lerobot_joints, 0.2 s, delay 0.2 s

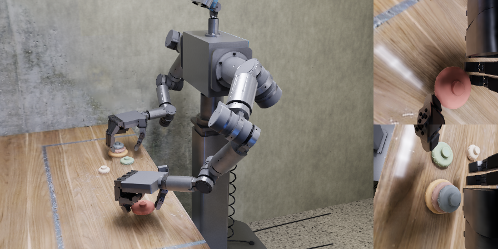R joints 113 -60 -10 83 -78 -75 -51, 316 -218 65, 5 14 -99, -86 50 3, 87, tips -105 -31 155, -156 -124 152, -132 -143 152, -51 -80 42, -35 -101 41. L joints -139 -42 21 87 99 -42 23, 359 335 56, -8 2 -100, 100 -6 -8, 75, tips -106 39 152, -146 129 144, -115 140 147, -47 84 40, -29 104 39. Torso joints 10. Base. Head 0 60. Camera 653 1704 878, -29 -89 -34, -95 31 0
{"right_j1.pos": 112.7, "right_j2.pos": -60.0, "right_j3.pos": -10.1, "right_j4.pos": 83.0, "right_j5.pos": -77.8, "right_j6.pos": -74.5, "right_j7.pos": -51.2, "right_grip.pos": 54, "right_thumb_x.pos": -104.9, "right_thumb_y.pos": -30.8, "right_thumb_z.pos": 154.9, "right_index_x.pos": -156.0, "right_index_y.pos": -123.6, "right_index_z.pos": 151.7, "right_middle_x.pos": -131.8, "right_middle_y.pos": -142.9, "right_middle_z.pos": 152.3, "right_ring_x.pos": -51.4, "right_ring_y.pos": -80.0, "right_ring_z.pos": 41.7, "right_little_x.pos": -35.1, "right_little_y.pos": -101.3, "right_little_z.pos": 40.7, "left_j1.pos": -139.3, "left_j2.pos": -42.1, "left_j3.pos": 21.0, "left_j4.pos": 86.8, "left_j5.pos": 99.1, "left_j6.pos": -41.8, "left_j7.pos": 22.7, "left_grip.pos": 45, "left_thumb_x.pos": -105.8, "left_thumb_y.pos": 38.9, "left_thumb_z.pos": 151.9, "left_index_x.pos": -145.7, "left_index_y.pos": 129.1, "left_index_z.pos": 144.2, "left_middle_x.pos": -115.0, "left_middle_y.pos": 140.3, "left_middle_z.pos": 147.0, "left_ring_x.pos": -46.9, "left_ring_y.pos": 83.6, "left_ring_z.pos": 39.5, "left_little_x.pos": -28.9, "left_little_y.pos": 103.7, "left_little_z.pos": 39.4, "t1.pos": 10.1, "forward.pos": 0.0, "left.pos": 0.0, "turn_left.pos": 0.0, "pan.pos": 0.0, "tilt.pos": 59.9}

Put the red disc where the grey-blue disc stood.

{"right_j1.pos": 113.0, "right_j2.pos": -60.3, "right_j3.pos": -10.5, "right_j4.pos": 82.8, "right_j5.pos": -77.4, "right_j6.pos": -74.4, "right_j7.pos": -52.0, "right_grip.pos": 53, "right_thumb_x.pos": -105.0, "right_thumb_y.pos": -30.9, "right_thumb_z.pos": 154.9, "right_index_x.pos": -155.9, "right_index_y.pos": -123.6, "right_index_z.pos": 151.7, "right_middle_x.pos": -131.7, "right_middle_y.pos": -142.8, "right_middle_z.pos": 152.3, "right_ring_x.pos": -51.7, "right_ring_y.pos": -80.2, "right_ring_z.pos": 41.0, "right_little_x.pos": -35.2, "right_little_y.pos": -101.4, "right_little_z.pos": 40.3, "left_j1.pos": -139.3, "left_j2.pos": -42.1, "left_j3.pos": 21.0, "left_j4.pos": 86.8, "left_j5.pos": 99.1, "left_j6.pos": -41.8, "left_j7.pos": 22.7, "left_grip.pos": 41, "left_thumb_x.pos": -105.8, "left_thumb_y.pos": 38.2, "left_thumb_z.pos": 152.2, "left_index_x.pos": -145.4, "left_index_y.pos": 128.9, "left_index_z.pos": 144.6, "left_middle_x.pos": -114.7, "left_middle_y.pos": 140.0, "left_middle_z.pos": 147.2, "left_ring_x.pos": -47.0, "left_ring_y.pos": 83.8, "left_ring_z.pos": 39.3, "left_little_x.pos": -29.0, "left_little_y.pos": 103.8, "left_little_z.pos": 39.3, "t1.pos": 10.1, "forward.pos": 0.0, "left.pos": 0.0, "turn_left.pos": 0.0, "pan.pos": 0.0, "tilt.pos": 59.8}
